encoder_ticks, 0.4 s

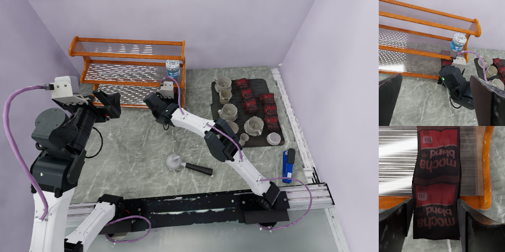R joints 48 148 125 -24 45 37, 488 82 59, 85 -12 -52, -14 -99 1, 57. L joints -14 51 79 -33 -5 -13, 276 245 442, 99 -15 -8, -13 -96 24, 88. Camera -100 17 957, 45 -3 -89, -7 -100 0
2596,3727,3468,1770,2564,2465,57,1887,2629,2944,1675,1990,1895,88

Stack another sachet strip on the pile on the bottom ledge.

2596,3729,3474,1760,2561,2469,78,1887,2629,2944,1675,1990,1895,88
